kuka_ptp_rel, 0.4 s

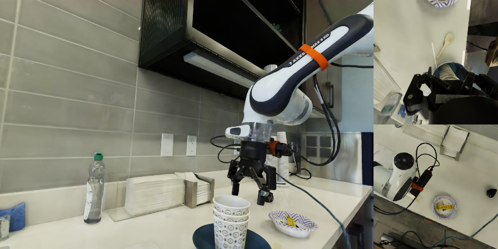R joints 16 -3 -14 -131 11 130 -84, 513 46 134, 2 17 -98, -98 18 1, 83. Camera 232 527 295, 76 -65 8, -65 -75 6

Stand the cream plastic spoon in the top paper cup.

PTP_REL {A1 -0.66, A2 1.92, A3 -0.09, A4 -3.49, A5 0.19, A6 7.80, A7 15.24}
GRIP(83.1)
